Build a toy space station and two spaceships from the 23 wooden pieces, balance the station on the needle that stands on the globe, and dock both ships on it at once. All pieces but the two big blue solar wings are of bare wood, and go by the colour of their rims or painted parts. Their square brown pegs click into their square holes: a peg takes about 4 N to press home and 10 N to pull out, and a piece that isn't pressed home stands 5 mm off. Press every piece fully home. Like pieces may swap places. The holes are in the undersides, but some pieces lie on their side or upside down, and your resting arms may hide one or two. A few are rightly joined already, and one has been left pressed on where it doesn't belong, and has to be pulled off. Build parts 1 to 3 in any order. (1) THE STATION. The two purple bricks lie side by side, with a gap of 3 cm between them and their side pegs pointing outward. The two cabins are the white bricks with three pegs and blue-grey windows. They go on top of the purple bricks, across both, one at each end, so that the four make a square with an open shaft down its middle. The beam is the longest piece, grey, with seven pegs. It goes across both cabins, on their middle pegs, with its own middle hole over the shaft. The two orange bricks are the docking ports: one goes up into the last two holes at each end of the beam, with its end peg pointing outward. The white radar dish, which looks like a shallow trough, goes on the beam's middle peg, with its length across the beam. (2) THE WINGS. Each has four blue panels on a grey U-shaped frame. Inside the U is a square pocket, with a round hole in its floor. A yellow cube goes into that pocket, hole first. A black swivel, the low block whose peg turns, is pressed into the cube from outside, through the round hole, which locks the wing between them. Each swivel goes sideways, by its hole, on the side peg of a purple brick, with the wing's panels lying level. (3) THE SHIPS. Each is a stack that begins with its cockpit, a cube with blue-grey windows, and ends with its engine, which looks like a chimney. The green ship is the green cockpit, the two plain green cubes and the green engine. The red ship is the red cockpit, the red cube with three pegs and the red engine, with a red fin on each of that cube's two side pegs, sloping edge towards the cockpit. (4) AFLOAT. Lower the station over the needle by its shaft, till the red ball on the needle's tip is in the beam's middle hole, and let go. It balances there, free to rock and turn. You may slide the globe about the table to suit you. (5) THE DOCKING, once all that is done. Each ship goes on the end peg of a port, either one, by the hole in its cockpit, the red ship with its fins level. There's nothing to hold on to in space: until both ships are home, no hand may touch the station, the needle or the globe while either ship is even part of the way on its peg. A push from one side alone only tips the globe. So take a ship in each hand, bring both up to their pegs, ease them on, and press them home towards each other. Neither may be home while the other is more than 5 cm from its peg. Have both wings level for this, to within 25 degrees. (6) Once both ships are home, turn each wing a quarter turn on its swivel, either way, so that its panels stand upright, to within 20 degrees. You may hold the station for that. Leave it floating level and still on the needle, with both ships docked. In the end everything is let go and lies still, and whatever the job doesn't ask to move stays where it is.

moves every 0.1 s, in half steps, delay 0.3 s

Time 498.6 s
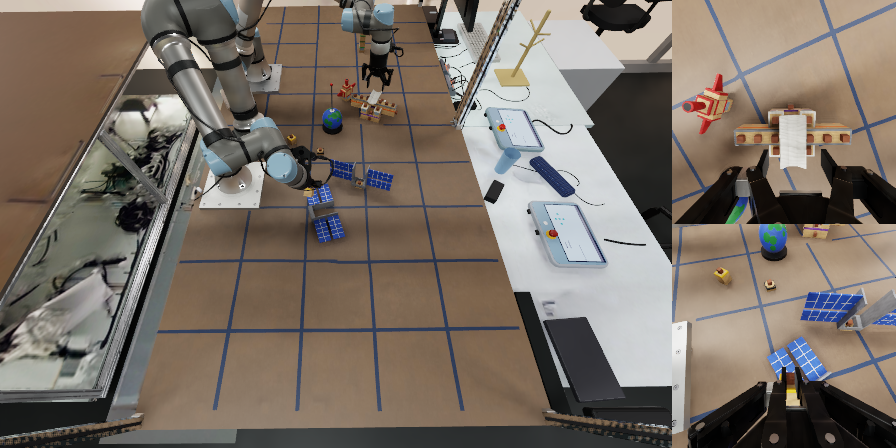C560 R474716418516586548596497472013 L545711550501600500592500462068

R585490535548490486490
R617488542563490481490
R645490543575494478490
R665496541582498477490
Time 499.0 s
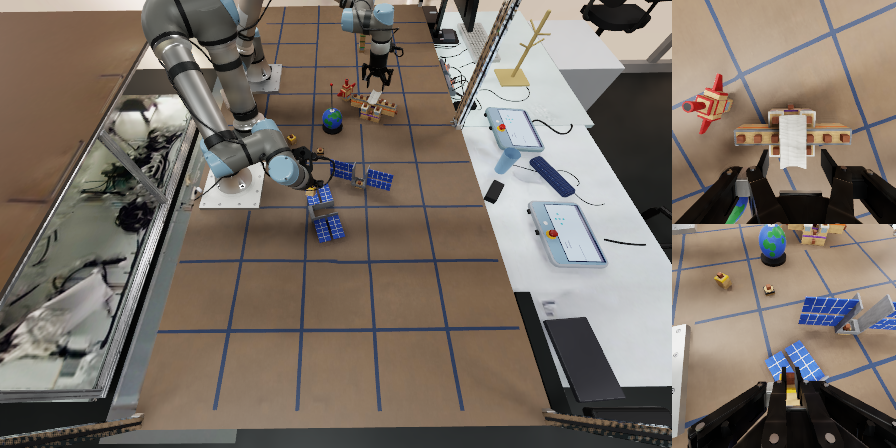C560 R476716419517583553596497473013 L545711550501600500592500462068

R675506533584504478490
R675518524580510481490
R666530515572514485490
R643538508560516491490
